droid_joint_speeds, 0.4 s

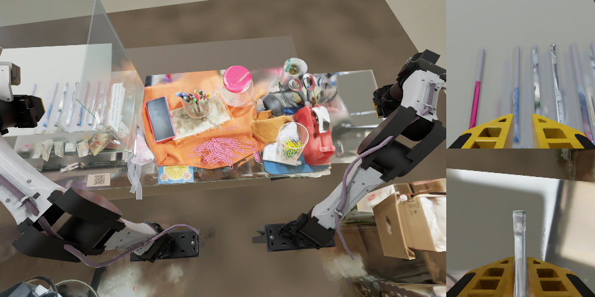R joints -40 130 116 -62 4 48, 381 -536 100, 15 -21 -97, -99 -6 -14, 8. L joints 49 97 108 -65 31 42, 332 464 327, 72 6 -69, -1 -100 -9, 13. Camera -9 23 798, 38 -2 -93, -7 -100 -1

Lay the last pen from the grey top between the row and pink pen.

[-0.02, -0.35, -0.27, 0.06, -0.42, -0.10, 1.00, 0.08, -0.24, -0.17, -0.17, 0.07, 0.02, 0.87]
